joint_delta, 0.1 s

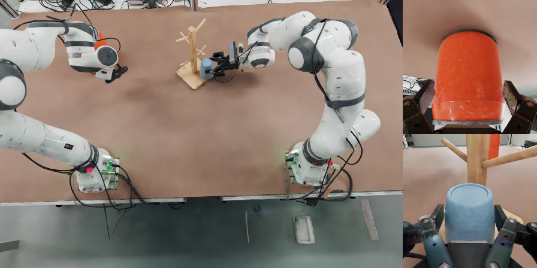R joints 26 40 0 -114 111 111 -154, 495 -46 89, 3 98 -21, 100 -3 -2, 69. L joints -20 -6 4 -151 79 146 57, 486 483 166, 51 43 -75, -64 77 0, 84. Camera -248 -16 1137, 32 1 -95, -3 -100 -2

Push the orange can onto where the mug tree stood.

R506506502503534508485459 L500500500500500500500499
